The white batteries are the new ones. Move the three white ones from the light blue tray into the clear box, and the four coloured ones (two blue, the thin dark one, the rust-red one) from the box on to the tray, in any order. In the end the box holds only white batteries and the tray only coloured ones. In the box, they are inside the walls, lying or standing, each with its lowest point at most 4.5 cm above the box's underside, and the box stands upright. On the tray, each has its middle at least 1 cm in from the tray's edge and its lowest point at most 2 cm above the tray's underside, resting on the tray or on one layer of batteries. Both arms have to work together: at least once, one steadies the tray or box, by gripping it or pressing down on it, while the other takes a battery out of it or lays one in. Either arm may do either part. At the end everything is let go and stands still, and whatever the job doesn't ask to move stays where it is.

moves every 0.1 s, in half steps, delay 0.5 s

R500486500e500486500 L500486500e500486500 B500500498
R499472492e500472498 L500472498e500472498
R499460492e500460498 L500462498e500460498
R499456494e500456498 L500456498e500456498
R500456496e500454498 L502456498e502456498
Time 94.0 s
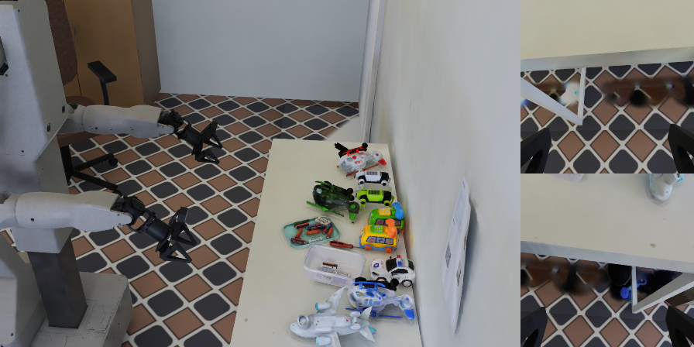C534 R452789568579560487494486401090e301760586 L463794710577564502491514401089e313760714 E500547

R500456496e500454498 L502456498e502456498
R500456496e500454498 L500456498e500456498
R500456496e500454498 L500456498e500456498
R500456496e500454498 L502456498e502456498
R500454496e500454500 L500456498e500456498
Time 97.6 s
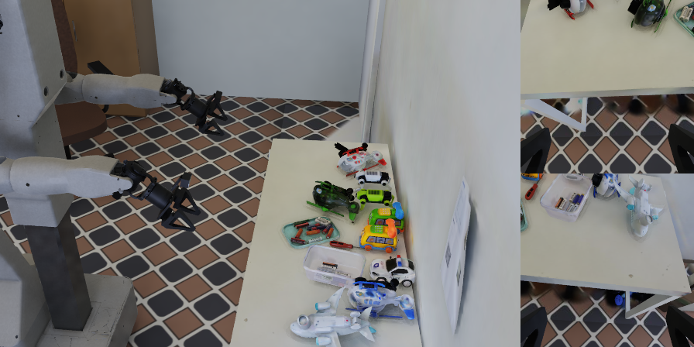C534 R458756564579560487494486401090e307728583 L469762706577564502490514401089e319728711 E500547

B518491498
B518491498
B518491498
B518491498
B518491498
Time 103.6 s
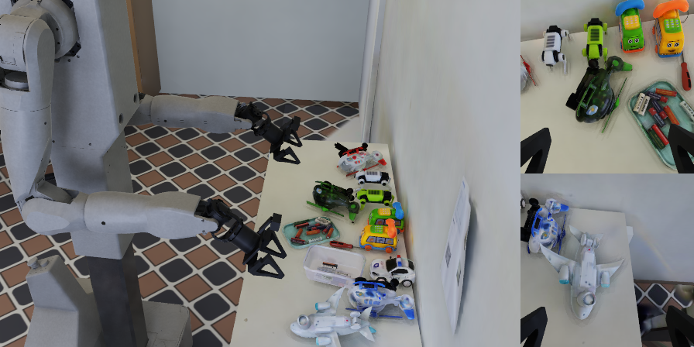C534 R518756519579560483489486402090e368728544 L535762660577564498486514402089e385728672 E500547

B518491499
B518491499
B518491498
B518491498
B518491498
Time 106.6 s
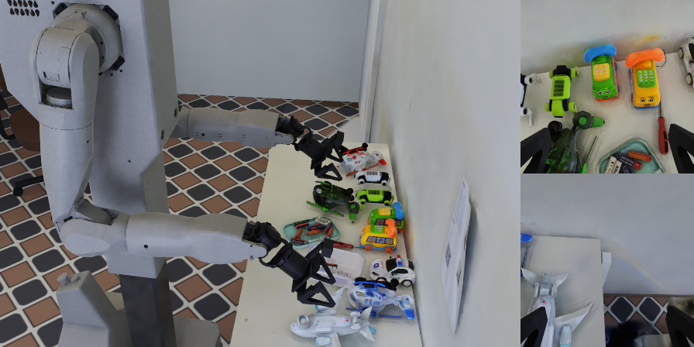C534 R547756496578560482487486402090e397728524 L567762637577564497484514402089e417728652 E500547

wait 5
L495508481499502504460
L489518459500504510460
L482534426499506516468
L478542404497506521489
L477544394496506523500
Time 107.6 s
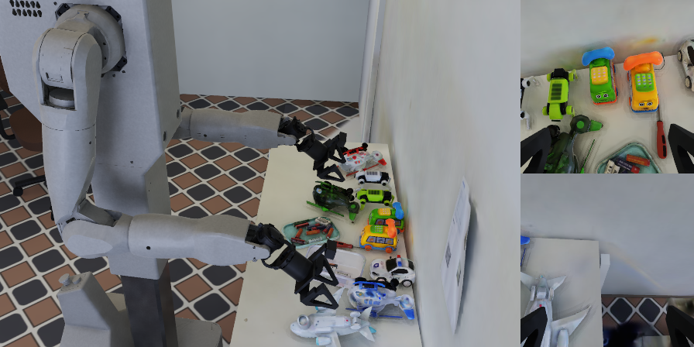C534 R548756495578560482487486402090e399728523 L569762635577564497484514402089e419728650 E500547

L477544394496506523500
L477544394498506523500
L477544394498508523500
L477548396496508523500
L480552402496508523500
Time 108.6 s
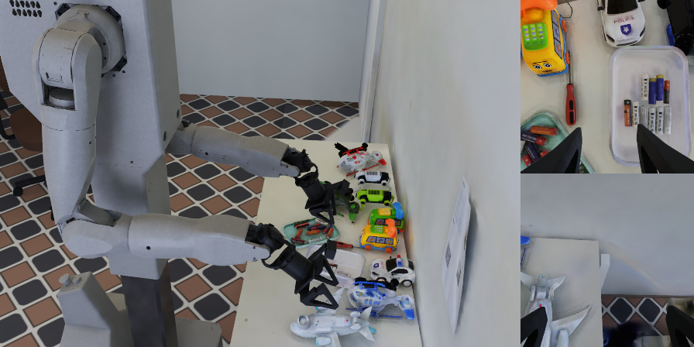C534 R548756495578560482487486402090e399728523 L557783596551585487471503404042e425728633 E500547

L505508503
L506494501
L506494499
L504496499
L504496501
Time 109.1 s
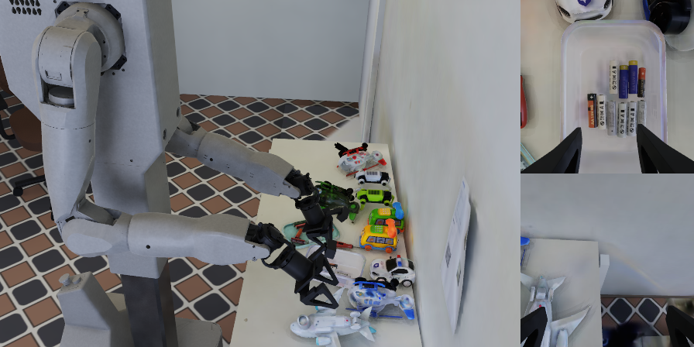C534 R548756495578560481487486402090e399727523 L554797586544589485469499405042e431726631 E500547

L504494501
L502496500
hold
hold
L504522512509496505478
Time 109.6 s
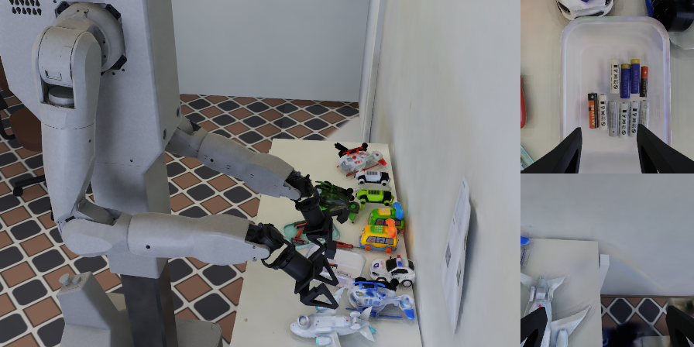C534 R548756494578559481487486402090e399727523 L555798586544589485469500405042e431726631 E500547

L506546523518492511478
L506558523518490513489
L506546509512492512500
L505538505510492509500e537490488
L503530506509494507500e532490497
L503518504505498505500
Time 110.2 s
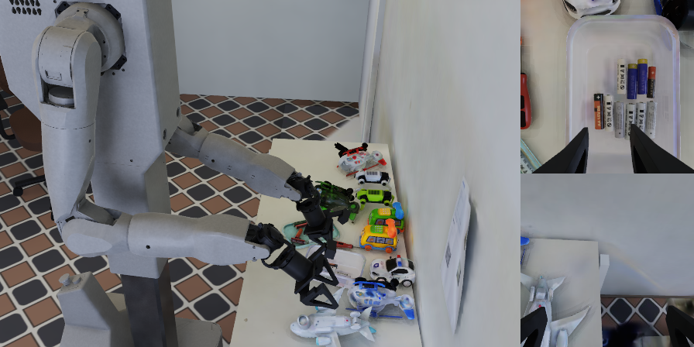C534 R548756494578559481487486402090e399727523 L556801589543590490471504404025e433726630 E500547

L503516508
L501516504
L498518502
L496516503e511498516
L498514502e513498520
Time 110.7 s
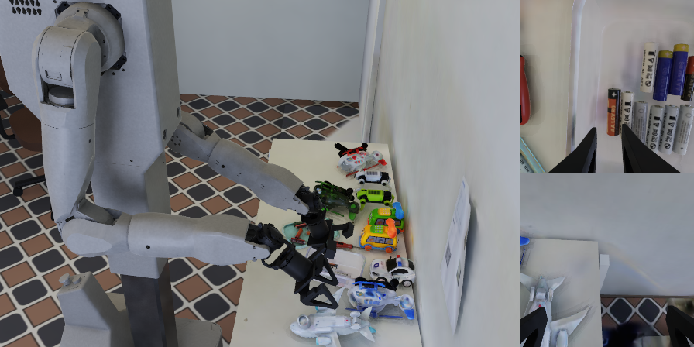C534 R548756494578559481487486402090e399727523 L557811591536593503476512404019e441724626 E500547

L501514508
L504512512
L501508506
hold
hold
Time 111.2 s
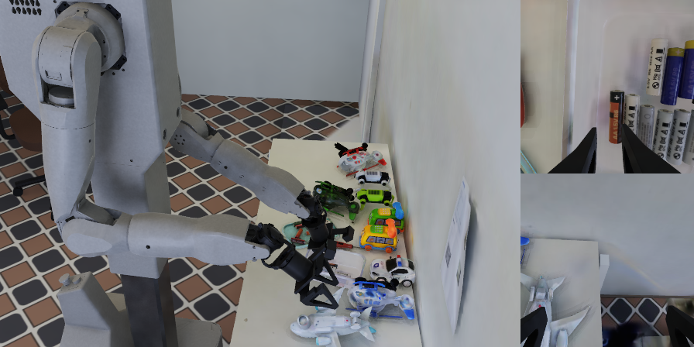C534 R548756494578559481487486402090e399727523 L556815591535594503476512404019e443723626 E500547

hold
L498506498500498500500
L499510496
L499514496
L501510494500498500500
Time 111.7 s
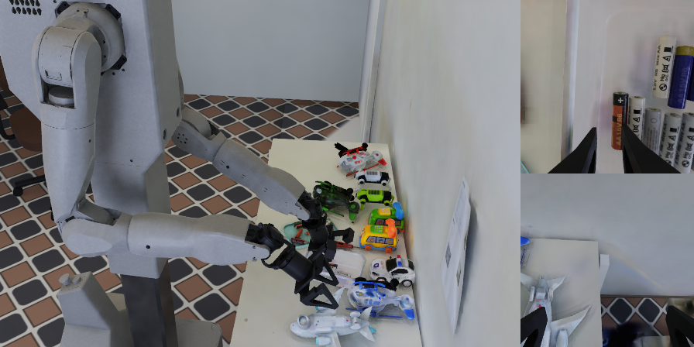C534 R548756494578559481487486402090e399727523 L557817593535594504477512404019e445723627 E500547

L501506494
L499506494e510496511
L498506498e511498516
L500500500
L500500500
L497500494
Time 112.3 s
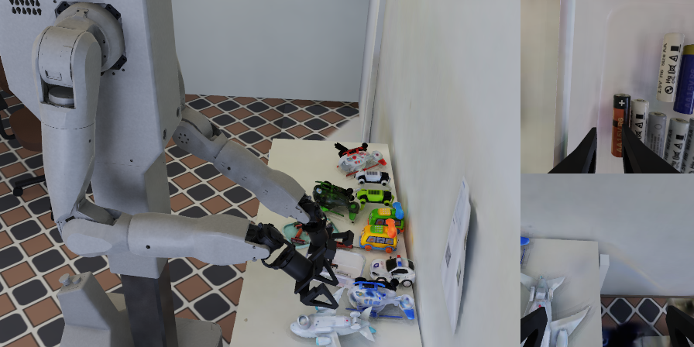C534 R548756494578559481487486402090e399727523 L557820593536593505478513403019e447723627 E500547

L499498494
L499498496
hold
hold
hold
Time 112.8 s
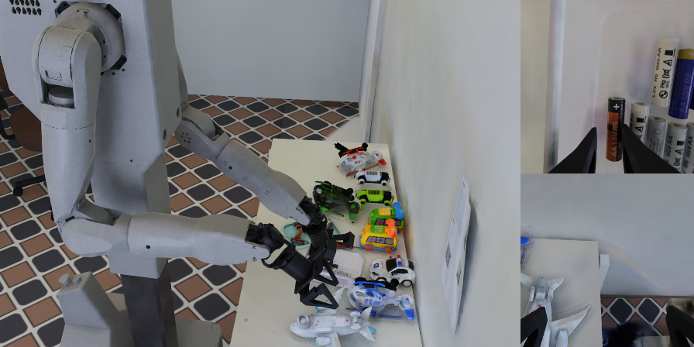C534 R548756494578559481487486402090e399727523 L558821592536593505478514403019e448722628 E500547

L498504498
L498506498
L498508502
L498508500
L498508500
L498508500e509498515
Le507498515
L500500500500500500500
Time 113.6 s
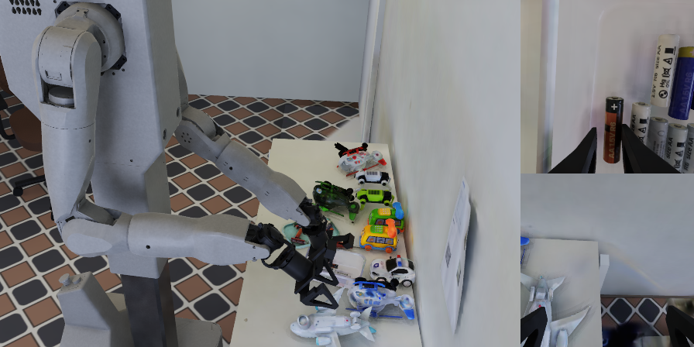C534 R548756494578559481487486402090e399727523 L557822592536593505478514403019e449722627 E500547

L500500500
hold
hold
L496502499
hold
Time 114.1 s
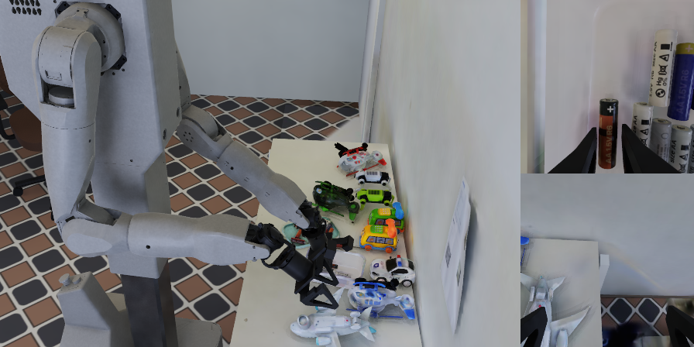C534 R548756494578559481487486402090e399727523 L557823590536593505478514403019e450722628 E500547

hold
L498500500500500500481
L498500502500500500481
L500498502500502500488
L500498502500502500488
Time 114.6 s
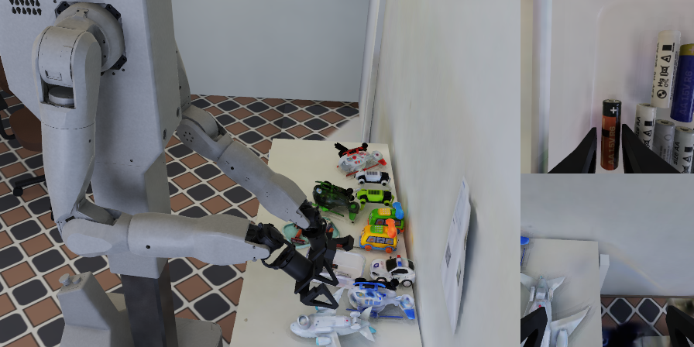C534 R548756494578559481487486402090e399727523 L557823591536593506479514403019e450722628 E500547

L500498498498500500488
hold
hold
hold
hold
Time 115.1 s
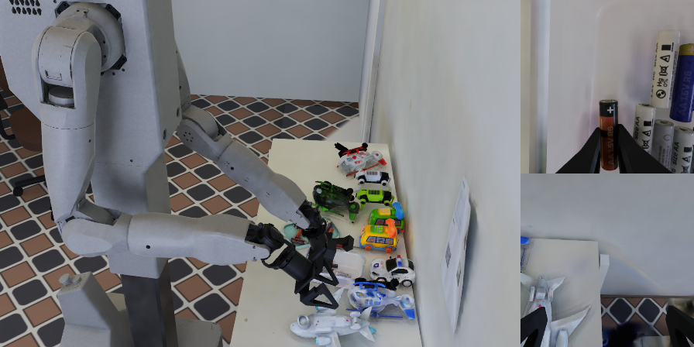C534 R548756494578559481487486402090e399727523 L557823591536593506479514403013e450722628 E500547

L500474500
L500450502
L503412504
L501390506
L492376515500520500490
L482376527496540503490e567464738
L453404585499556506490e577438808
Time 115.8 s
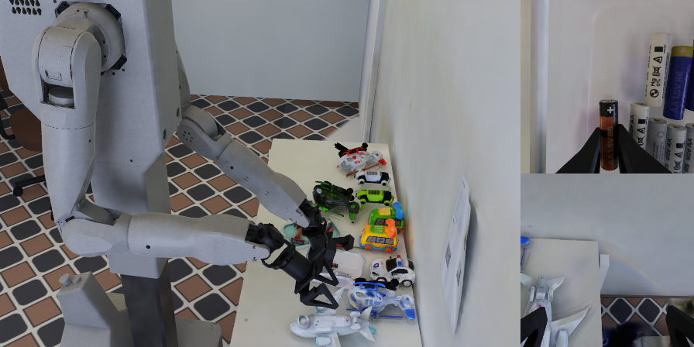C534 R548756494578559481487486402090e399727523 L557821590536593504478513403013e449722629 E500547

L436408640501566504490e574404851
L409420675499576506490e567370880
L371438700498584511490e555336898
L334458726496592515490e543302910
L307468759497600519490e532270916
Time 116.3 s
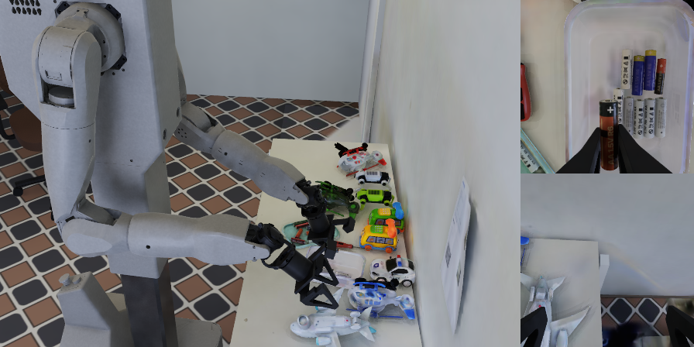C534 R548756494578559481487486402090e399727523 L556802587535594498472509404013e445724640 E500547

L294506777495612521490e531256896
L281542797496622523490e526254871
L288588786496624525490e525284814
Re500496500 L294630777497626529490e520314756
Re500492500 L306644765501612528490e508344709
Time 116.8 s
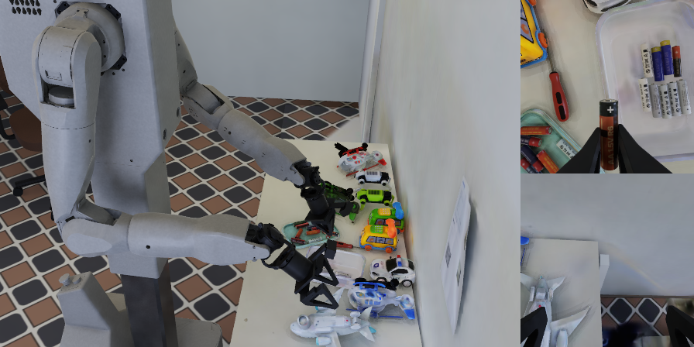C534 R548756494578559481487486402090e399727523 L556794597538592492456510411013e451718666 E500547

L326648751502596526490e498376660
L354626725504578524490e492402623
L391594688509556519490e490428587
L439550632510530511490e492454552
L493508554504506501490
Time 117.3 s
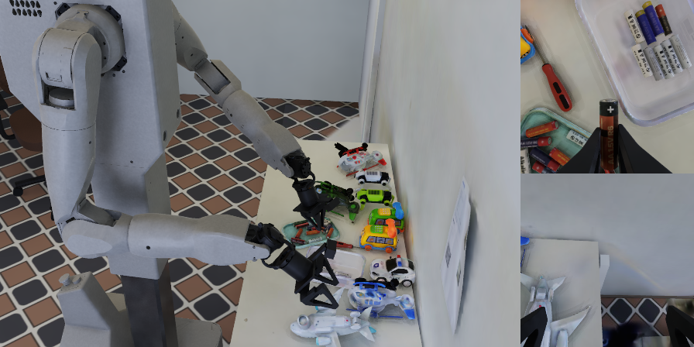C534 R548756495578559481487486402090e399728523 L547797605534591477432507427013e458707689 E500547

L526484486497500494490
L516486473495502495490
L506494487
L503496495
L502496498
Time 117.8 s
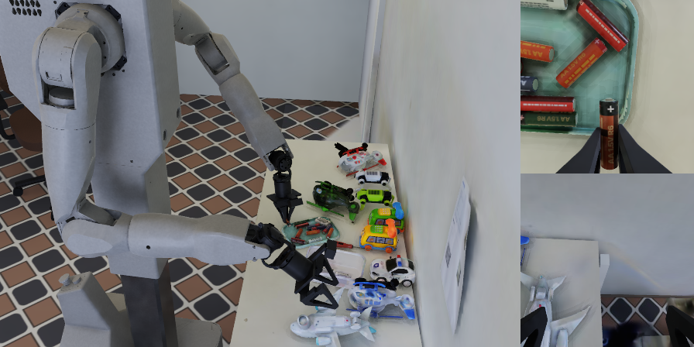C534 R548756495578560481487486402090e399727523 L524816639511595472410498457013e457693708 E500547

L502496500
hold
hold
hold
hold
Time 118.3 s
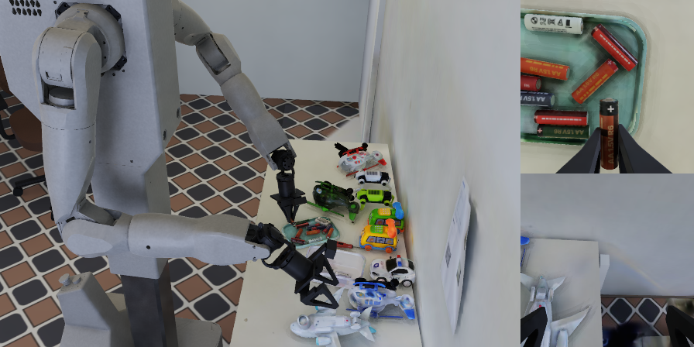C534 R548756495578559481487486402090e399727523 L527814635514594469409499458013e458694707 E500547

hold
L499512492500506500490
L497528484502512500490
L493534485502510502490
L497524484
L501518496
L503518504
L501512504500500502514
L496506501500500502513
L497500496500500500511
hold
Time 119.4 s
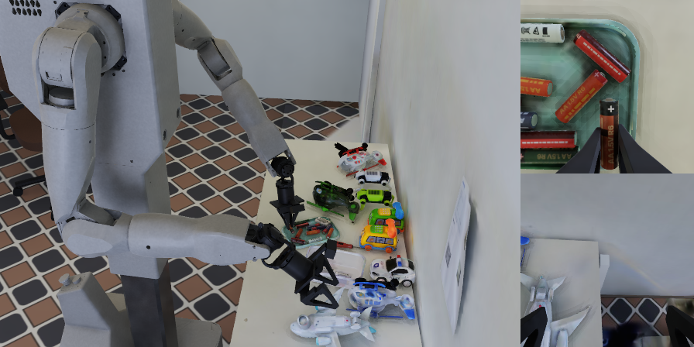C534 R548756495578559481487486402090e399727523 L527820633512594469407500462013e459696704 E500547

L496500501
hold
hold
hold
hold
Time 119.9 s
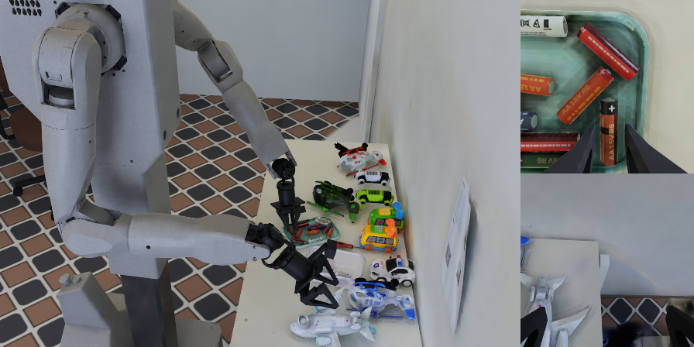C534 R548756495578559481487486402090e399727523 L527822633512594469408500462024e459697703 E500547

hold
L498480498
L500462500500496502500
L502458502500480500500
L508464513500464500500
L496476511500462502500
L481486505499464504500
L486488500499464504500
L495488497498462502500
L503492493498464502500
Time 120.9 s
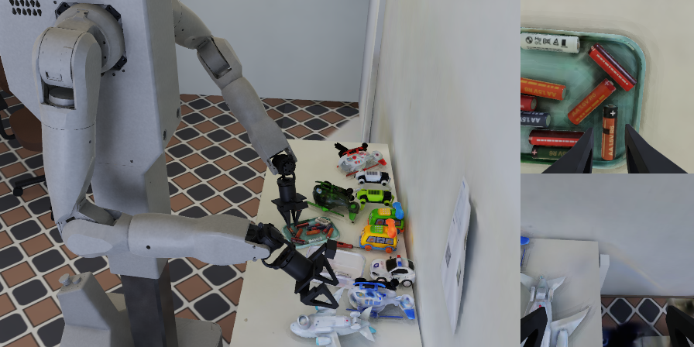C534 R548756495578559481487486402090e399727523 L530815632517594470411501454024e458696705 E500547

L501494482496464503500
L501498480499464504500
L504502477499464504500
L508502476496464503500
L512502476496462501500
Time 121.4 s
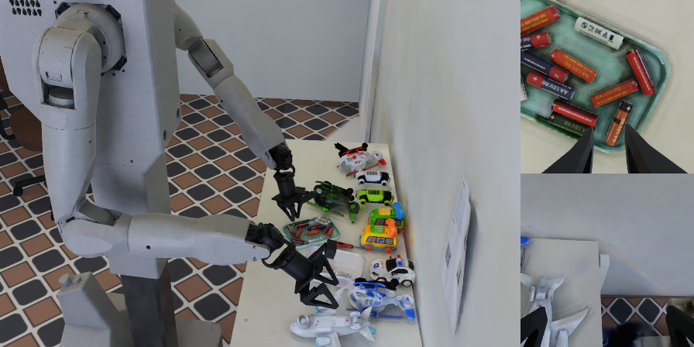C534 R548756495578559481487486402090e399727523 L531810634526594477432500426024e450698706 E500547

L509506480496462503500
L507508481497462505500
L513506478496462503500
L515504477498462500500
L515504477498462500500
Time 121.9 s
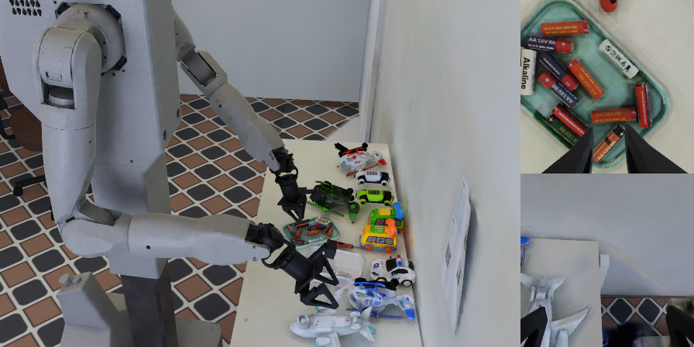C534 R548756495578559481487486402090e399727523 L536808630532594485460499408024e444706698 E500547

L512504476496462503500
L513506478496462503500
L517504479496462501500
L513508480496462501500
L511510482496462503500
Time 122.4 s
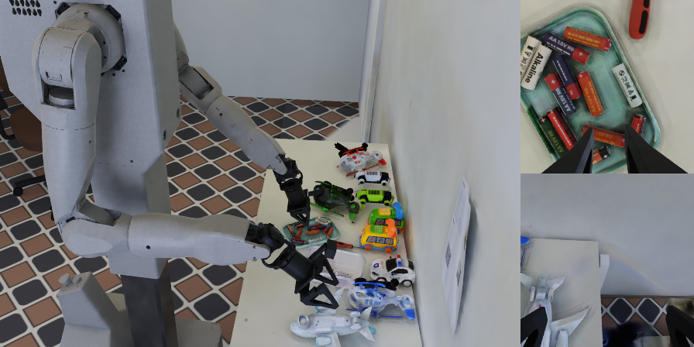C534 R548756495578559481487486402090e399727523 L541809627535594496493498400024e440715686 E500547

L504518485498478502500
L500520490498494500500e494508462
L500518498e492506475
L503514506
L497516496
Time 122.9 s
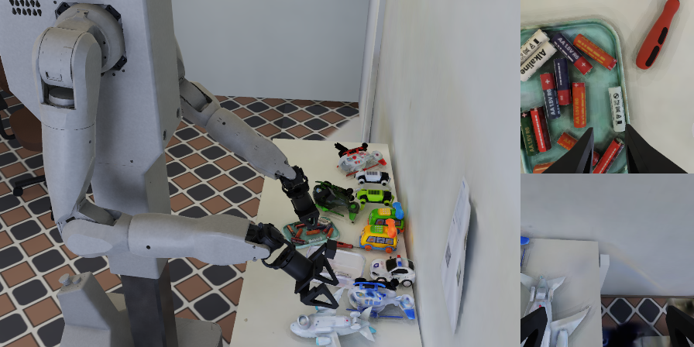C534 R548756495578559481487486402090e399727523 L546810623534594506526496404024e438721672 E500547

L500516498
L500514498
L504504499e498502486
L506498501e498502488
L501498496
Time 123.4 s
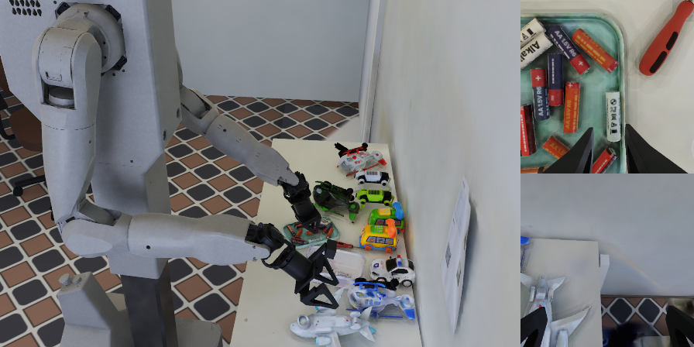C534 R548756495578559481487486402090e399727523 L546814622534594507533495406024e438723664 E500547

hold
hold
hold
L501504504
L501510504
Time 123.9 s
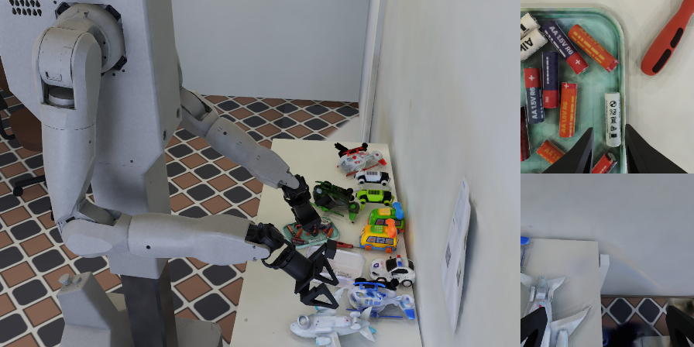C534 R548756495578559481487486402090e399727523 L546816622534594507533495406024e438724662 E500547

L503514506
L505514503
L506506501
L506500499
L506500499e495502485
L504502499e495502481
L499504496
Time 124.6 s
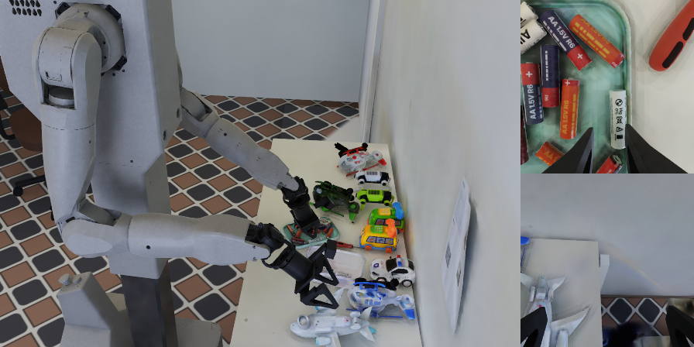C534 R548756495578559481487486402090e399727523 L545819623532594507533495406024e438724662 E500547

L494508499
L493512505
L491514508
L491514508
L493508507
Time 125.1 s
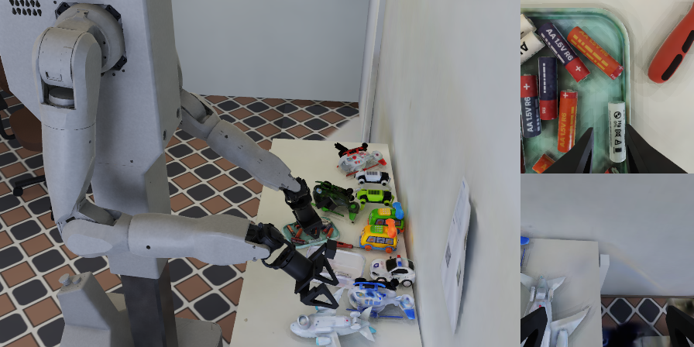C534 R548756495578559481487486402090e399727523 L548819622534594507533495406024e438724659 E500547

L495504505e493500493
Le493500493
hold
hold
hold
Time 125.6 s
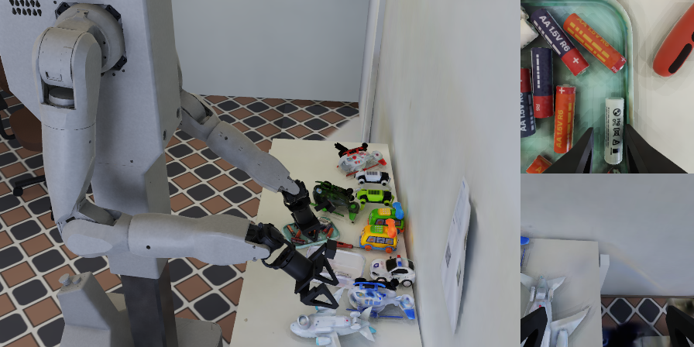C534 R548756495578559481487486402090e399727523 L546822623533594506533495406024e438724659 E500547

hold
hold
hold
L500500502
L500500500500502500477
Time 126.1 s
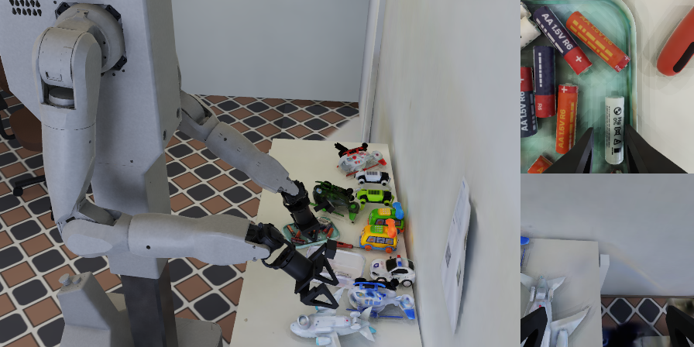C534 R548756495578559481487486402090e399727523 L546823623534594507533495406024e437725658 E500547

L502498500500500500477
L502496502500500500488
L502498500500500500489
L502498502500500500489
hold
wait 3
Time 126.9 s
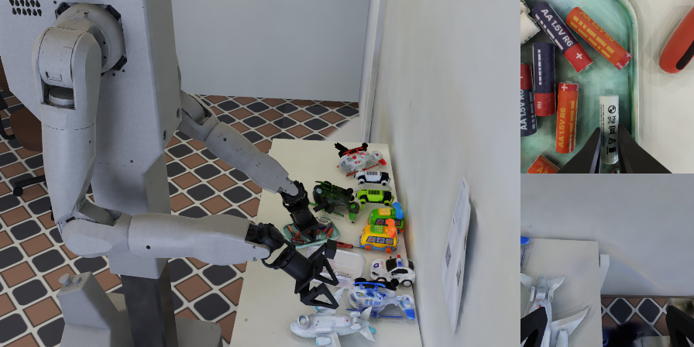C534 R548756495578559481487486402090e399727523 L546823623533594507533495406013e437725658 E500547

L499478504
L497456507
L500416502
L500392502
L508376489502518498490e470500513
L514374475502534498490e485496519
L535408440502538498490
L553442404502540498490
L576468392502540498490
L589472388501536496490
